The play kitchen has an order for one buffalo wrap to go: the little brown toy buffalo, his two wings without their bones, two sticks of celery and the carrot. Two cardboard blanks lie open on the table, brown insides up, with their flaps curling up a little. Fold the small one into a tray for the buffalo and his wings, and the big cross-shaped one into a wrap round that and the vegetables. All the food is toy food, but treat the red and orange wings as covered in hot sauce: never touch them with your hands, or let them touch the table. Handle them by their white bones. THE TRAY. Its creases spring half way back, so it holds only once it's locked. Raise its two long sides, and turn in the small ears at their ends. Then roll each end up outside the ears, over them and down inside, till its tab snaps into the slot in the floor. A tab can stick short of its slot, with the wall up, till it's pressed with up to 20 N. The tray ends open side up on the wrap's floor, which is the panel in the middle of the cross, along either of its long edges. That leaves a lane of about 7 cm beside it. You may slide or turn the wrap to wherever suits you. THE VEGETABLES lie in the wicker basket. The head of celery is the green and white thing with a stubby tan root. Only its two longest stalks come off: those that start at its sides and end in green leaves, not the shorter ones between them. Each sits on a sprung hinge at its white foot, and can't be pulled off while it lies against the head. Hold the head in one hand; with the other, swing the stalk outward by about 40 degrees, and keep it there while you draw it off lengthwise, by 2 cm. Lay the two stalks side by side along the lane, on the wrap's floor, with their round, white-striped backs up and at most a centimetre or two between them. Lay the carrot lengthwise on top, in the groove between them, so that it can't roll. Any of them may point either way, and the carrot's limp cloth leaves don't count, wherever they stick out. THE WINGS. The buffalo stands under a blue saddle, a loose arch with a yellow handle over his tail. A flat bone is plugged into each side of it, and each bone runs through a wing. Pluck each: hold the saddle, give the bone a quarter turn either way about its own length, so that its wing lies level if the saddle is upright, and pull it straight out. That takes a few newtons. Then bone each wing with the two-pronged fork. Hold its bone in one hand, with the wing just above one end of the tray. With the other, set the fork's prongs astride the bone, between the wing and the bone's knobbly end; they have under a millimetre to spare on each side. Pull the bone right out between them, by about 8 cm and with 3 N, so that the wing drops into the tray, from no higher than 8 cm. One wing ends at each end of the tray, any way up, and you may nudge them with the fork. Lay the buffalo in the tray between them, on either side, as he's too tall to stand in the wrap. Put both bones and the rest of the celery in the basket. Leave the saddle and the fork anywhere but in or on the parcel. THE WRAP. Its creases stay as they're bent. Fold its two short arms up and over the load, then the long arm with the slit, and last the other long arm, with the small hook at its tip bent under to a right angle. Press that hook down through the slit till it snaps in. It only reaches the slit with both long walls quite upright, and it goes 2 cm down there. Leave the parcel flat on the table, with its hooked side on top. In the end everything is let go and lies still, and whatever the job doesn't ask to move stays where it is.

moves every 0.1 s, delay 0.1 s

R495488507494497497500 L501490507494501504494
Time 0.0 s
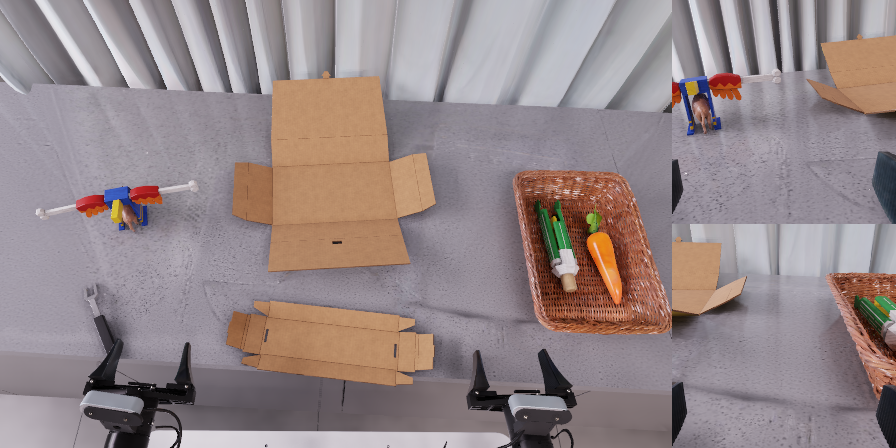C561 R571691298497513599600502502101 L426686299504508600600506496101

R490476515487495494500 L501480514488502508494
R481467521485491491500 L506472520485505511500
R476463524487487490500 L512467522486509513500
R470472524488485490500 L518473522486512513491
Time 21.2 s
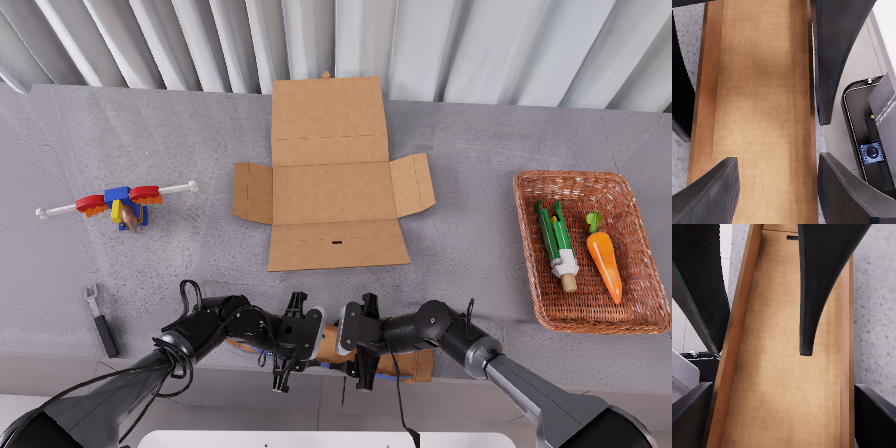C561 R499707303432573504510503599071 L493705302557582501484512402041

R502501509503502499500 L480478497
R502500509503502499500 L472488500499500506517
R502500511503503499500 L465498500498500511517
R502500511503503499500 L468503497497501511509
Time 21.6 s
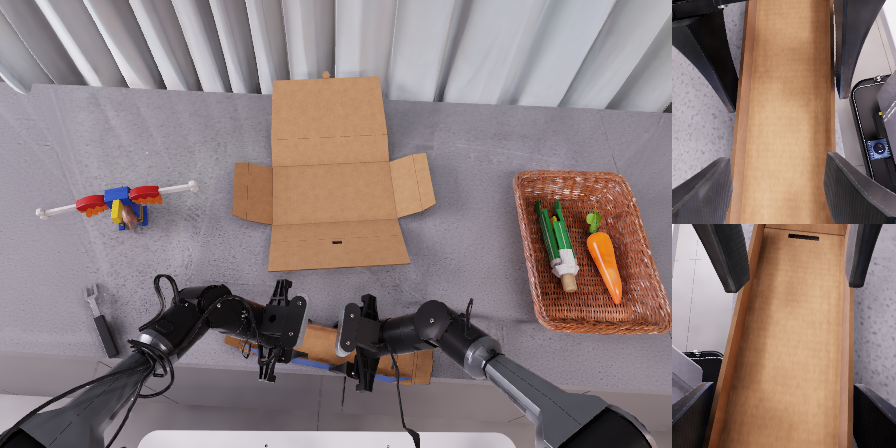C561 R499708303432573503509504600070 L486699306555583505488514402052

R502500512503503499500 L466504498497500512515
R502500512504503499500 L466505499498500512514
R503500512504503499500 L466505499498500512507
R503500512503503499500 L477505496497501509500
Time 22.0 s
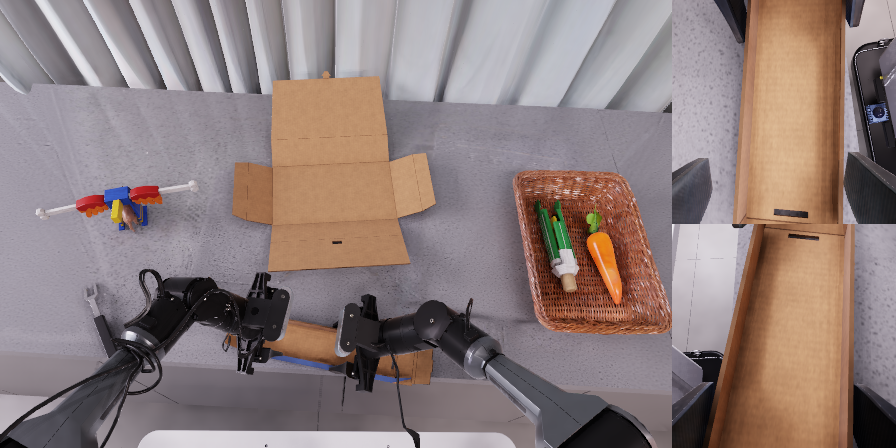C561 R499708303432573503509504600070 L476700309545589507488514402070

R503500512503503499500 L480504494497501508514
R503500512503503499500 L482504494497501507514
R503500512503503499500 L481504494497501507507
R503500512503503499500 L483504494497501506500
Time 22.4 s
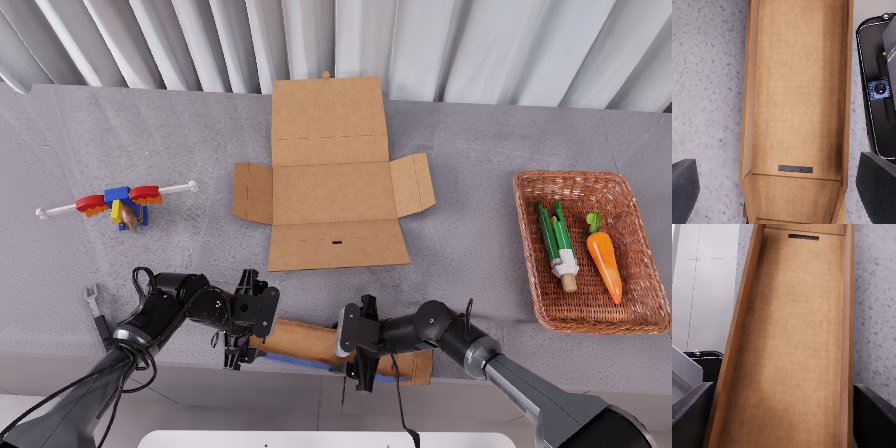C561 R499708303432573503508504600070 L470700310539592509488514402083

R503500512504503499500 L486504494496501506500
R503500512504503499500 L487504493496501505500
R502500511503503499500 L488504493496501505500
R502500512503503499500 L488505493496501506500
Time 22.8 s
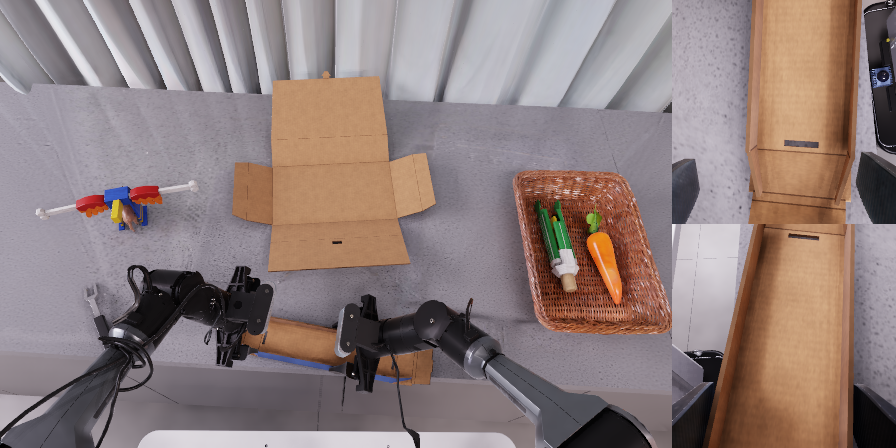C561 R499708302432573503508504600070 L466700312535593510489515402084

R502500512503503499500 L488505493496501506500
R502500512503503499500 L490504492496501505500
R502499511503503499500 L493504491496501503500
R502500511503503500500 L495504490496502503500
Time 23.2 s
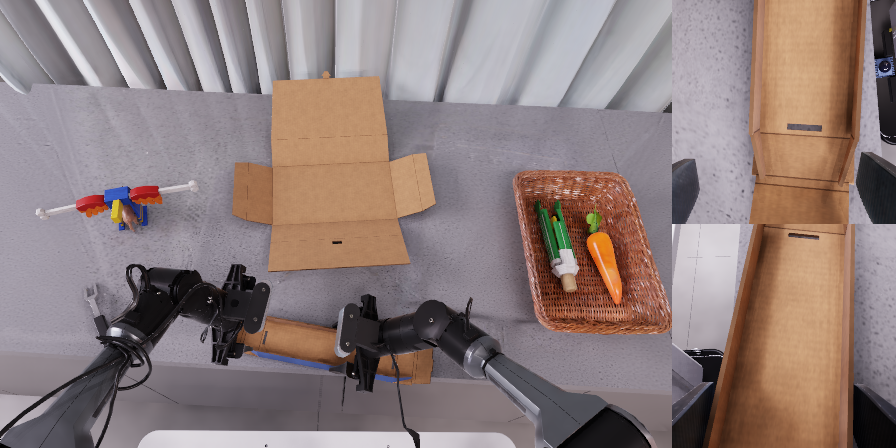C561 R499708303432573503508504600070 L464700312532594511489515402084

R502500511503504500500 L496504490496502503500
R502500511503504500500 L496504490496502502500
R502500511503504500500 L496504490496502502500
R502500511503504500500 L496504490496502502500
R502500511503504500500 L497504489496502502500
R502500511503504500500 L497504489496502503500
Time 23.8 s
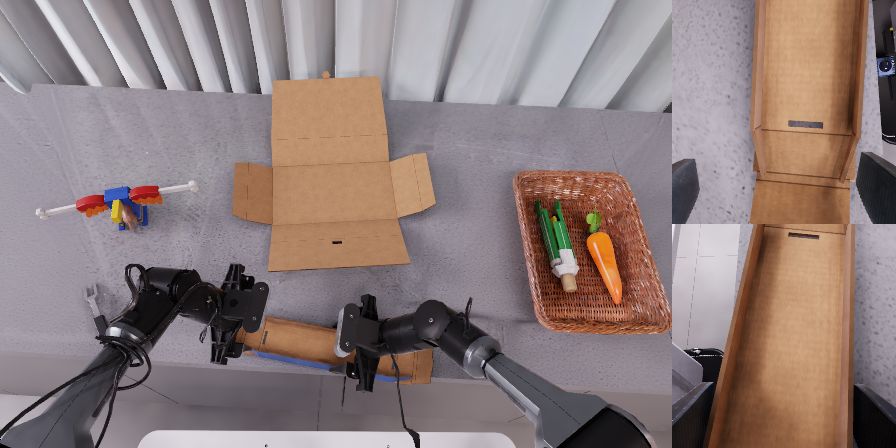C561 R499708303432574503508504600070 L463700313532594511489515402084

R502500511503503500500 L497504489496502502500
R501499509502503500500 L497505490495502502500
R501499507 L497505490495502502500
R501499507 L497505489496502502500
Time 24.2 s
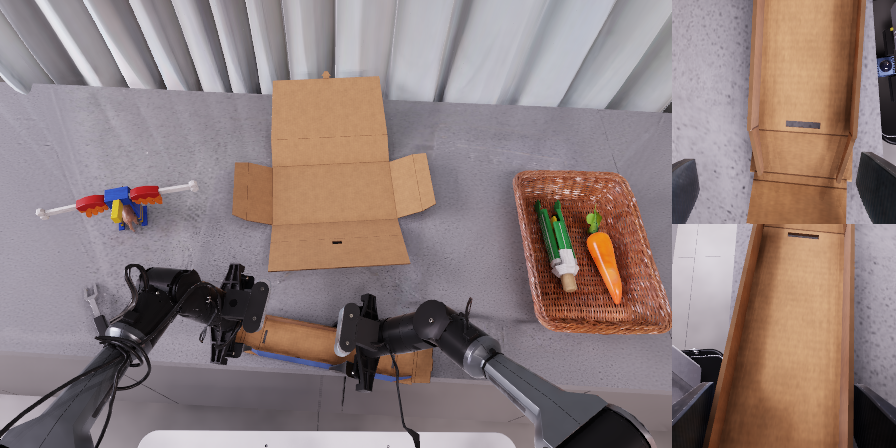C561 R499708303432574503508503600070 L463700313532594511490515402084

R501499506 L497504489496502503500
R501499506 L497505489495502503500
R501499506 L497505489495502502500
R501499506 L496504490496502502500
R501499506 L497504490496502502500
R501499506 L497505489496503502500
R501499504 L497505489496503502500
R501499503 L497505489496503502500
R501499503 L497504489495502502500
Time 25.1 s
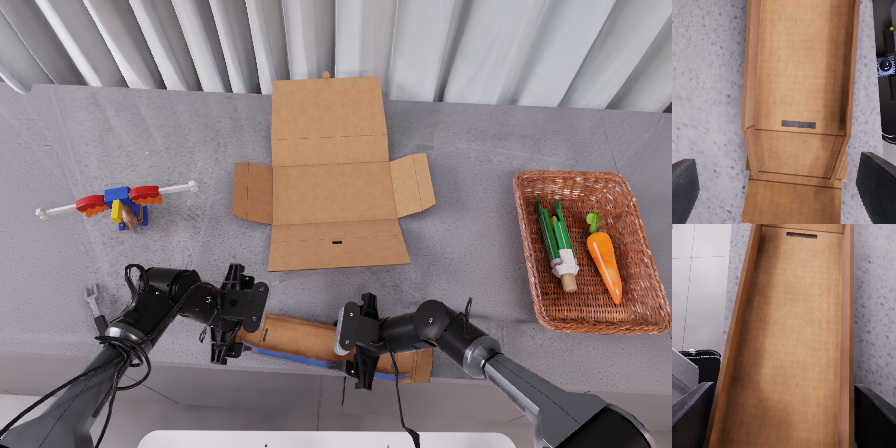C561 R499708304432574504510503599070 L463700313532594511489515402084

R501499503 L497505489495502502500
R501499503 L498504491496502502500
R501499503 L498504492497502502500
L498504492497501502500
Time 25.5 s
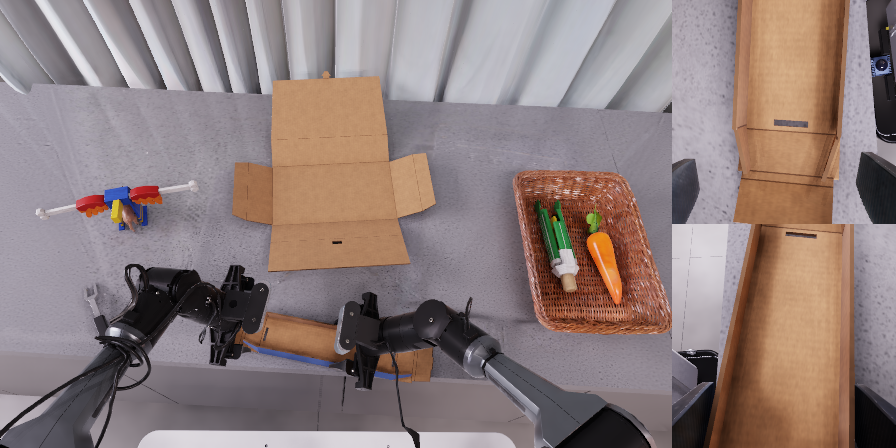C561 R499708304432574505510502599070 L463700312532594510489514402084

L498504493497501502500
L497504493497501502500
L497504493497501502500
L497504493497501502500
L497504493497501502500
L497504493497501502500
L498504493497501502500
L498503493497501502500
L498503495
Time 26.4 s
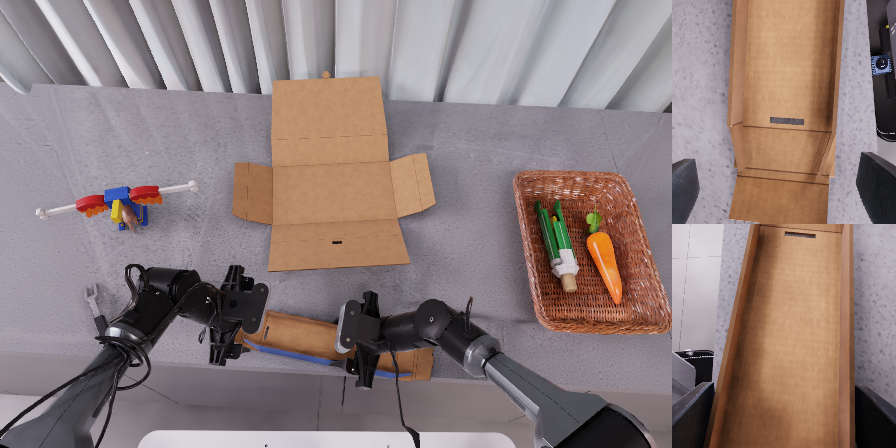C561 R499708305433574506511502599070 L463700312531594510489514402084

L499503495
L499502496
L499502496
L499502496
L499502496
L499502496
L500502497
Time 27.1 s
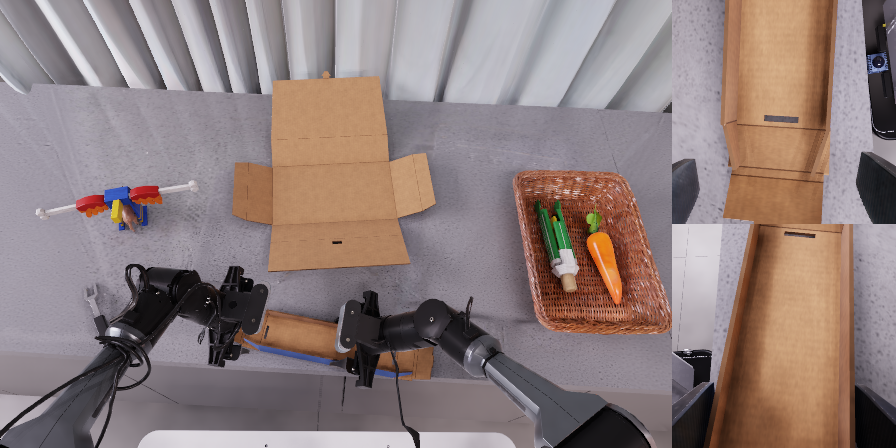C561 R499708305433574506511502599070 L463701311531595509488513402084

L500502497
L500502497
L500508498497503501500
L500514499495505501500
L500520500494507501500
L501522500493508501500
L501515499495506500483
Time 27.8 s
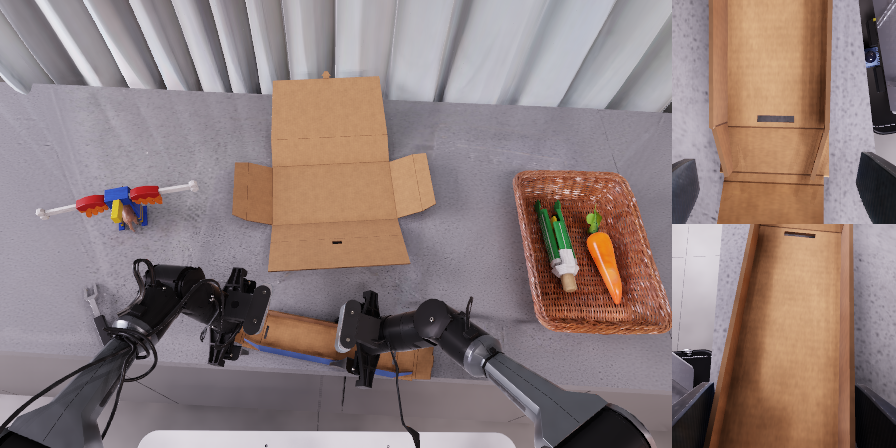C561 R499708305433574506511502599070 L462704311529596504483509402084

L502508499496503499483
L502503499498501499476
L502502499498501499483
L502502499498501499476
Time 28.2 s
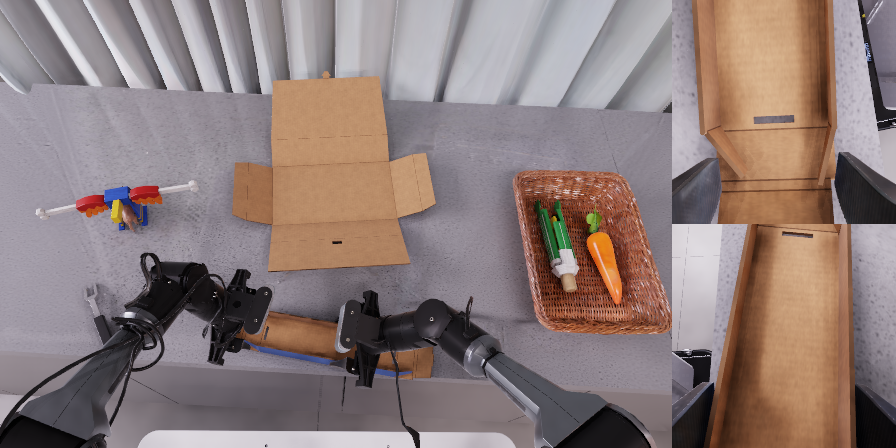C561 R499708305433574506511501599070 L462707312529596500480506402056

L502502498498501499483
L507503498499500499492
L512503497
L515504497
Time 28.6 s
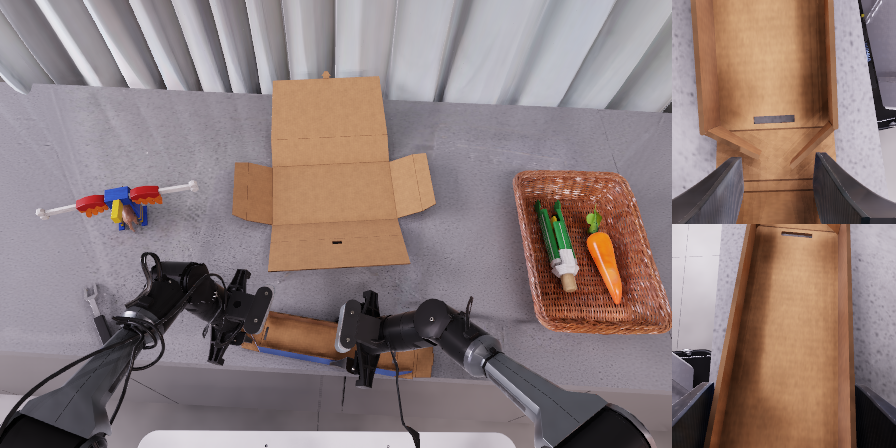C561 R499708305433574506511501599070 L463707311529596500480506402037

L518505495
L519505495
L519505495
L511487497503501496500
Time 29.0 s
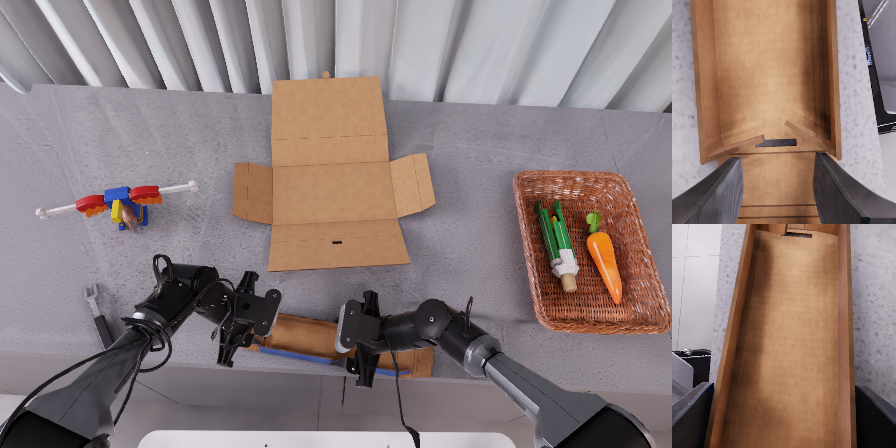C561 R499708305433574506511501599070 L466708311529596500480506402036

L503468498508501493500
L494470500505495491492
L489478501501488489492
L485490502496484489500
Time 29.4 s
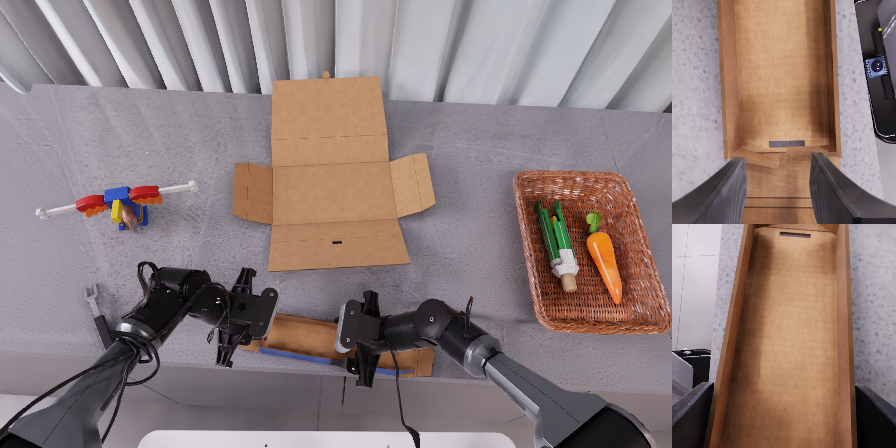C561 R499708305433574506511501599070 L466701311534594507484513402031

L484496501494482489500
L484497501494481488493
L484497501495481488493
L485496502495481488500
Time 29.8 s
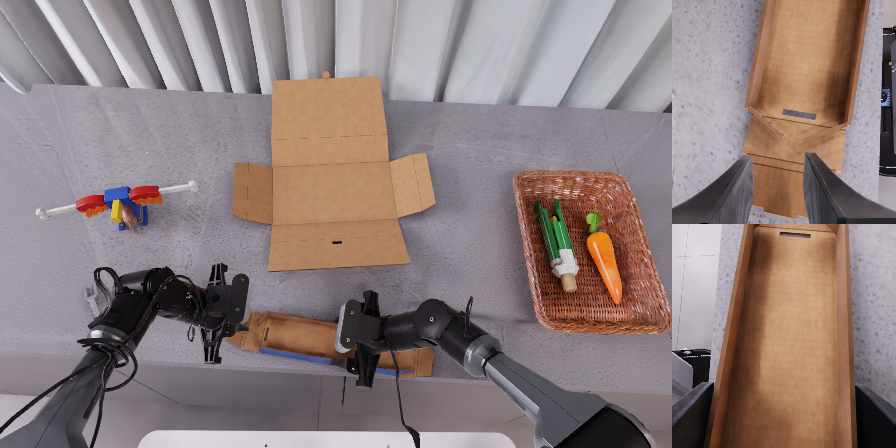C561 R499708305433574506511501599070 L459700313542590512506510401024

L485496502495481487500
L486496503496481487492
L486496503496481486492
L487495503496481486500
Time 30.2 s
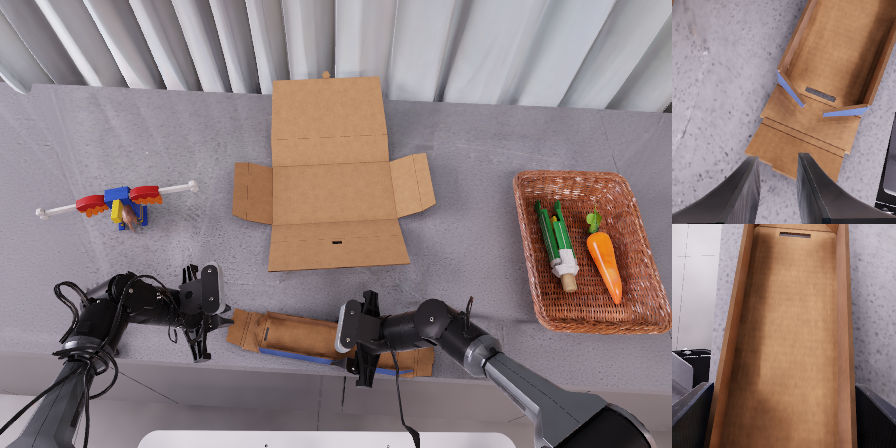C561 R499708305433574506511501599070 L452699315548585519529505405017

L486495504497481486500
L493496502494482488500
L500497500491483489500
L505498499489484490500
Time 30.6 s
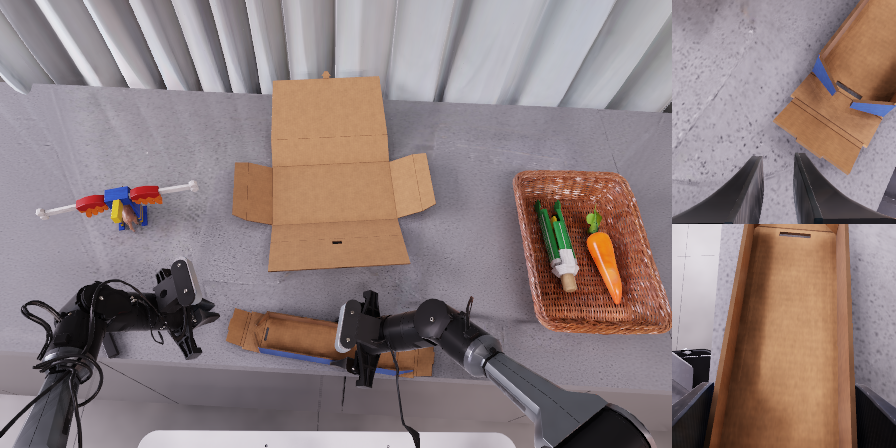C561 R499708305433574506511501599070 L446698316551581527549498413015

L505499499489484490500
L505499499489485491500
L505499499489485491500
L505499499489484491500
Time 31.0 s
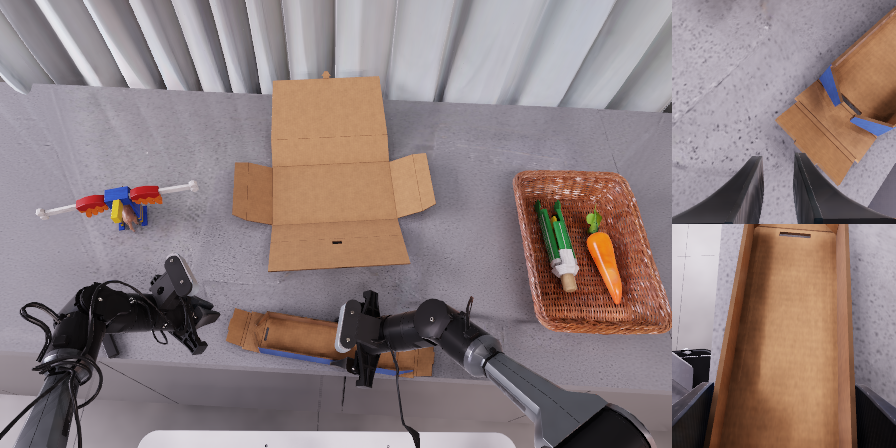C561 R499708305433574506511501599070 L446698316552581527563486423015

L505499500489484491500
L505499500489484491500
L504499500489484491500
L504499501489484491500
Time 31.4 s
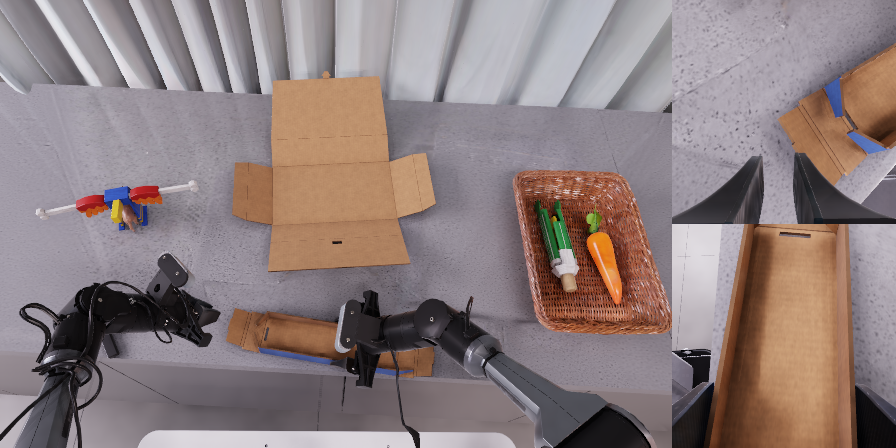C561 R499708305433574506511501599070 L446698316551581527574474438015

L504499501489484491500
L504499501489484491500
L504499501489484492500
L503499501489484492500
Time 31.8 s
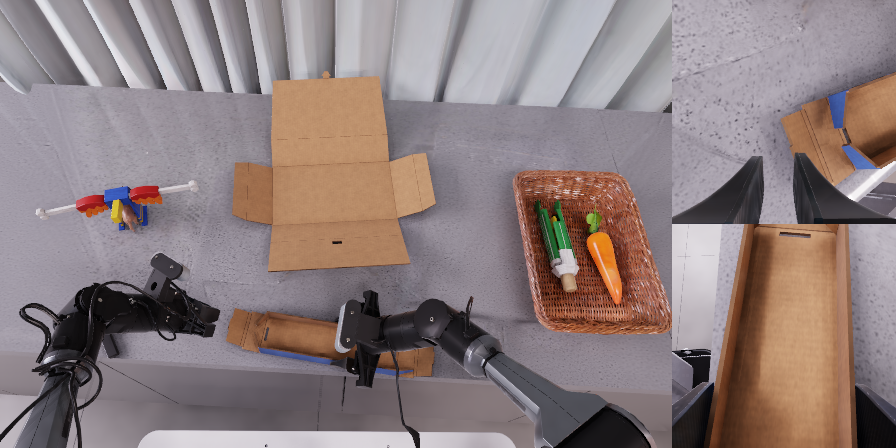C561 R499708305433574506511501599070 L446698315551581527582464455015

L503499501490484492500
L502499501490484492500
L502499501490484492500
L502505501493489494485
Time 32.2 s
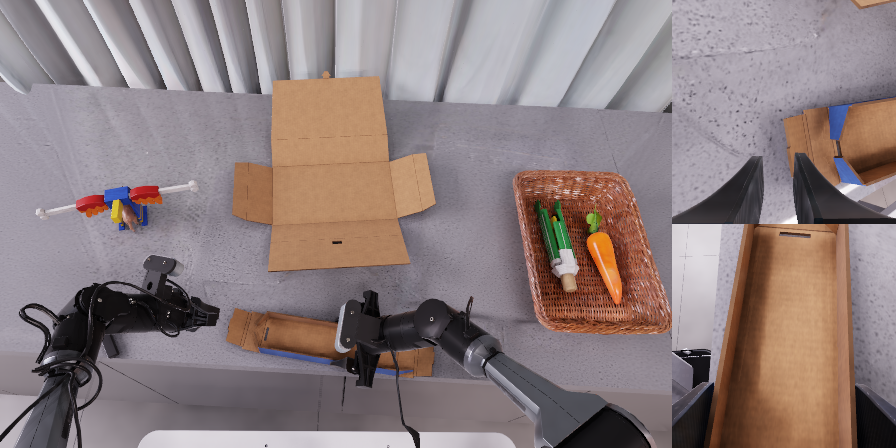C561 R499708305433574506511501599070 L446698315551582527585455474015

L502510502496494496485
L502512502499498497500
L502512503
L502512503
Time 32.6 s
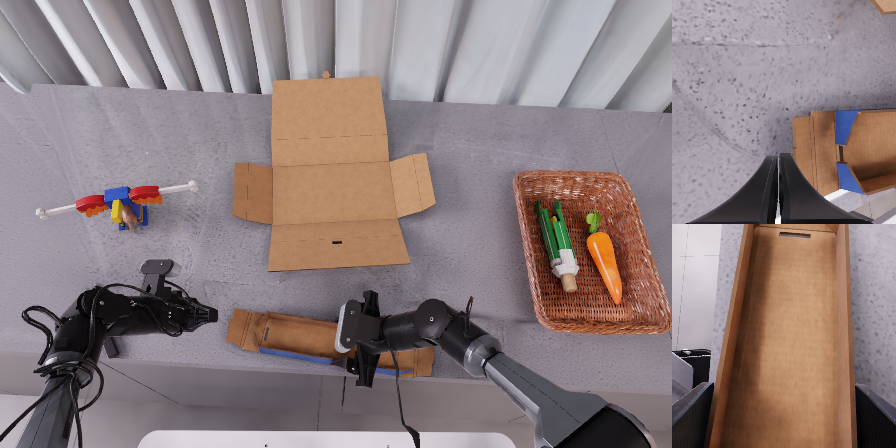C561 R499708305433574506511501599070 L445700315551582528586453482000

L502511503
L502511502
L502511502
L502508501
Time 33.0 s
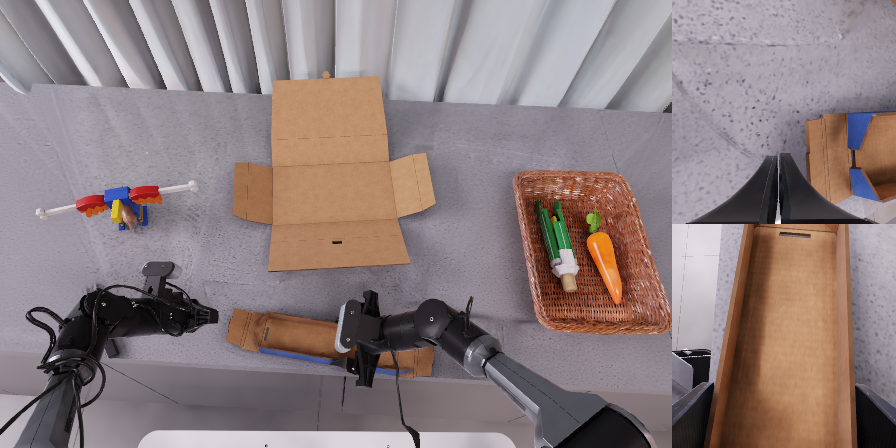C561 R499708305433574506511501599070 L445703316551582528586453482000

L503505501
L504503501
L504503500
L504503500
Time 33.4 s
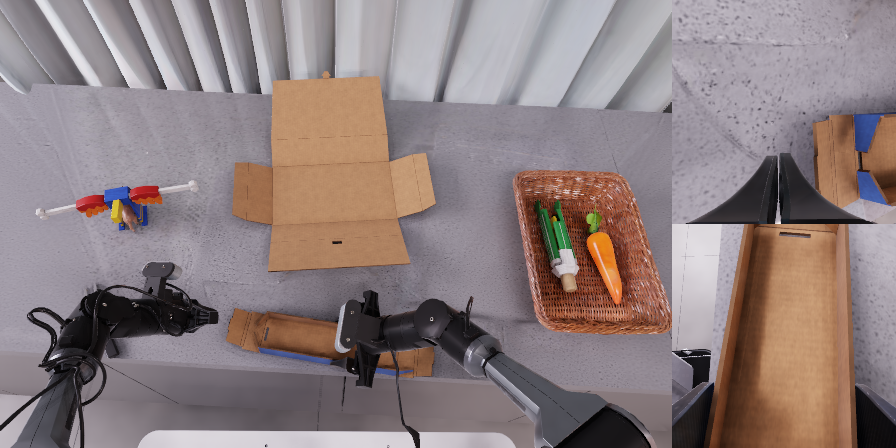C561 R499708305433574506511501599070 L444704316550581529586453482000

L504503500
L504503500
L504503500
L503502500
L503501500
L503501500
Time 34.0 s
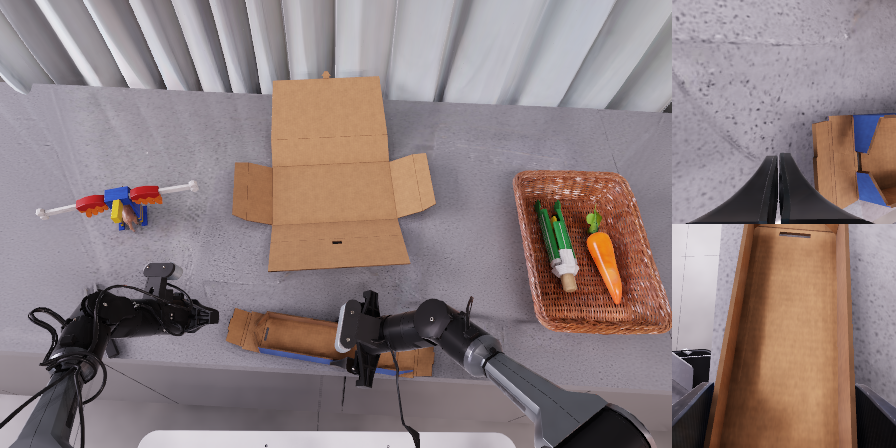C561 R499708305433574506511501599070 L445705316551581528586452482000

L502501500
L502501499
L502501499
hold
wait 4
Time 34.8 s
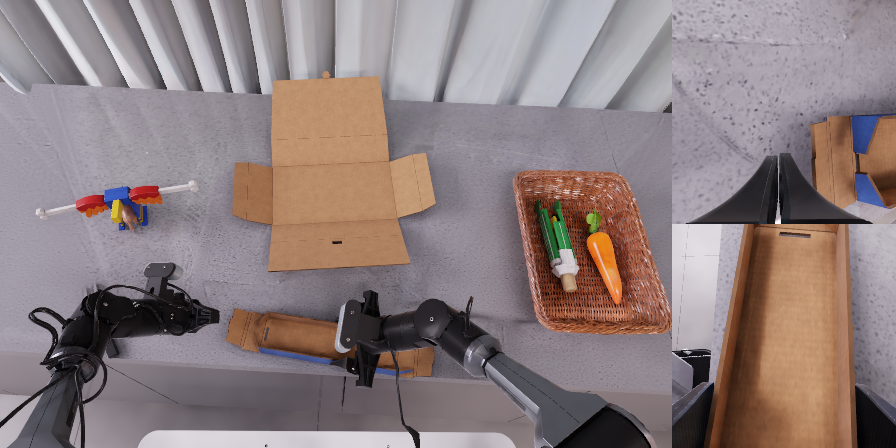C561 R499708305433574506511501599070 L445705316552581528585451483000

hold
hold
L502507498499500501500
L504514496
L506517495499499501500
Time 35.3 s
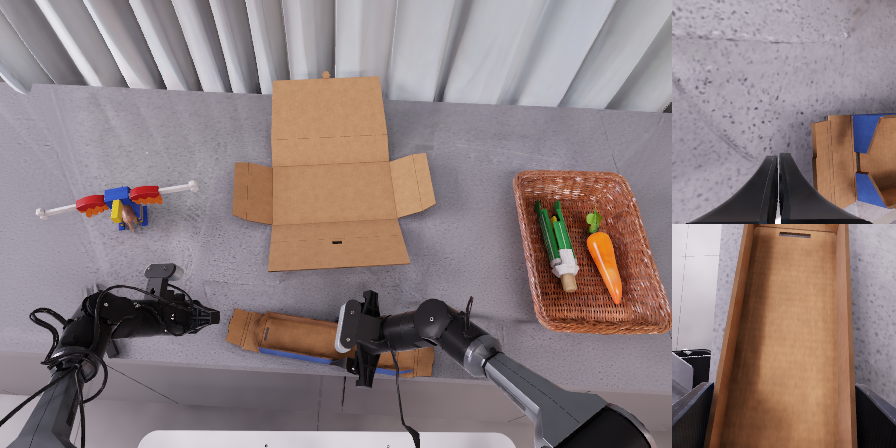C561 R499708305433574506511501599070 L445706316552581528585451484000

L509516496
L513507497500499501514
L516500498501499501508
L515491499501499500525
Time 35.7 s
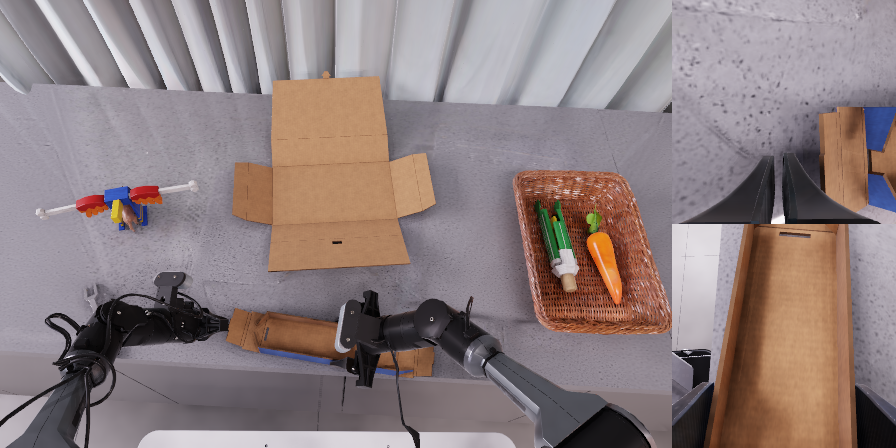C561 R499708305433574506511501599070 L448711314551581527586451484006

L512484500501499500520
L513481500501499500511
L514480500
L516482499
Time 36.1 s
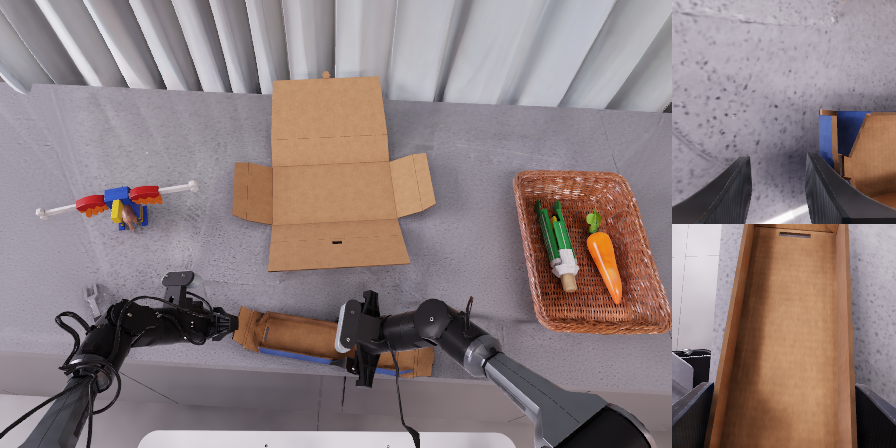C561 R499708305433574506511501599070 L453708314551581528586450486028

L517485500503500502500
L519490500503500502500
L519494501503500502500
L518496501503500501500
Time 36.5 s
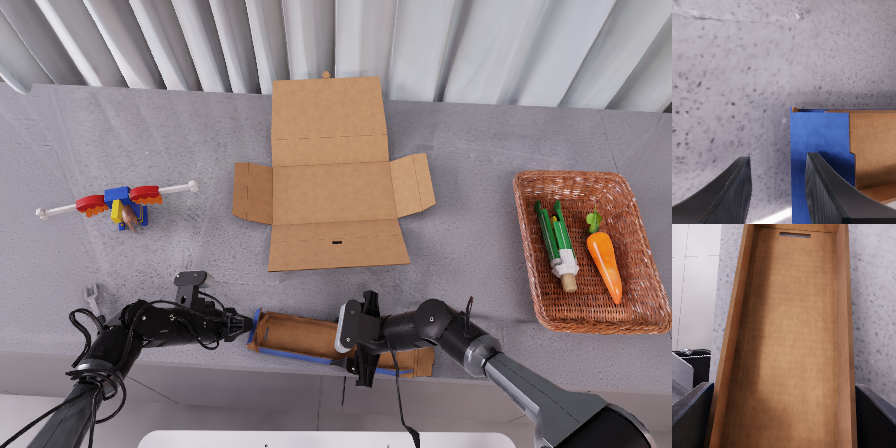C561 R499708305433574506511501599070 L459705312551582527586451487028

L516497502504500501500
L513497502504500501500
L508497503504500502500
L506498503503499502500
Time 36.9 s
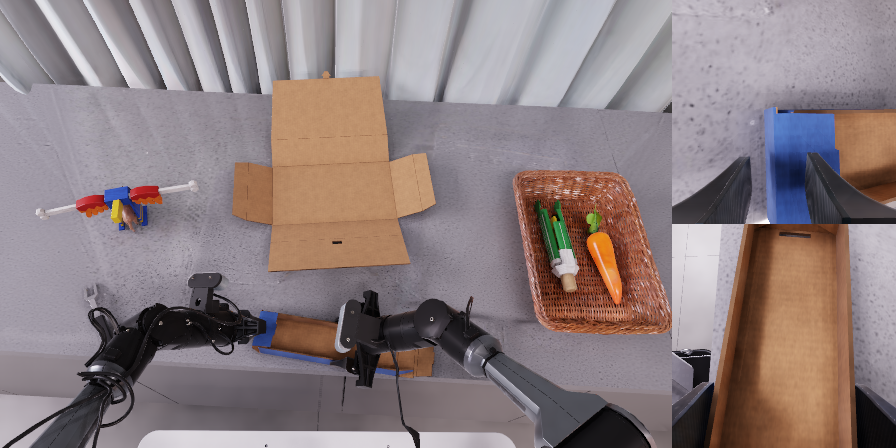C561 R499708305433574506511501599070 L464705311552581527586451485028

L506498503503499502500
L506498503503499502500
L506498504504500502500
L506498504504500502500
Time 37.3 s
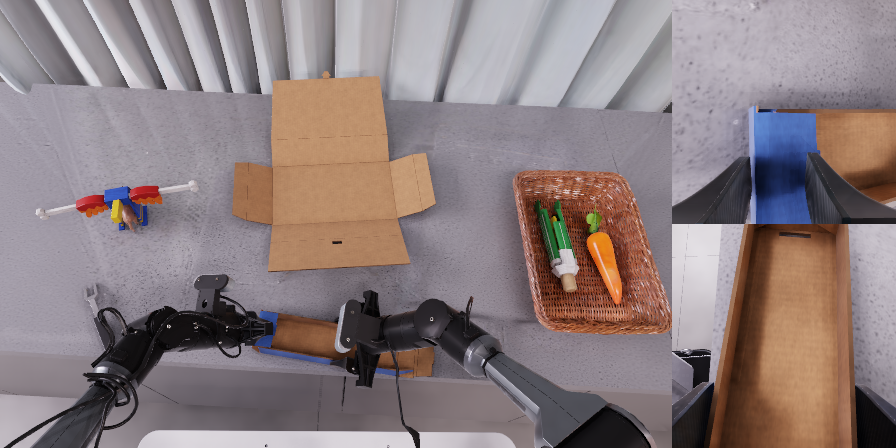C561 R499708305433574506511501599070 L467705311551581527586451486028

L504498504503500502500
L502498504503499501500
L501498504503500501500
L500498504503500502500
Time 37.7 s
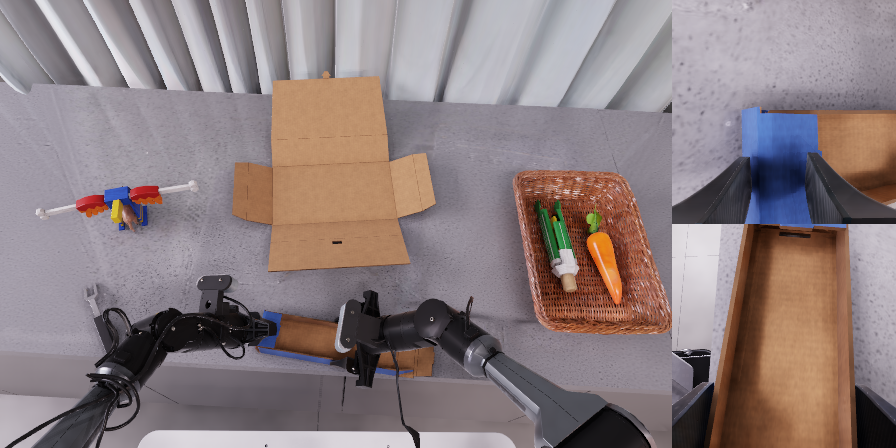C561 R499708305433574506511501599070 L468705311551581528586451486028

L500498504503500502500
L501498504503500501500
L501498504503500501500
L500498504503500501500
L500498504503500501500
L500498504503500501500
L500498504503500501500
L500498504503500501500
L500498504503500501500
L501498504503500501500
L500498503
L500498503
